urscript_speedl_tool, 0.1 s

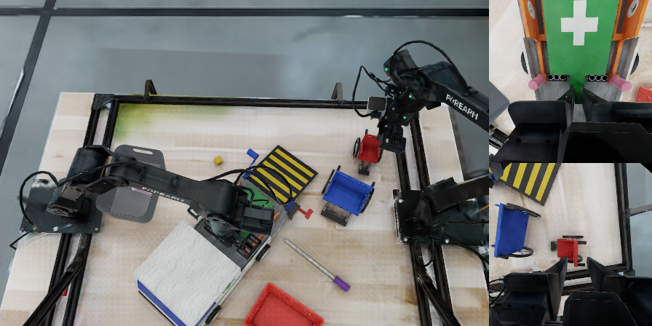R 350 885 505, -18 98 4, 23 0 97, 32. L -57 928 239, -2 100 -1, 78 1 -63, 9. Camera 1013, -1 91 42, 100 1 0

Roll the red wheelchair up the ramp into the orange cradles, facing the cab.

speedl(in_tool([0.000, 0.000, 0.000, 0.00, 0.00, 0.00]), a=5) # right
rq_move(153) # right
speedl(in_tool([0.002, 0.003, 0.027, -0.02, 0.01, 0.02]), a=5) # left
rq_move(255) # left
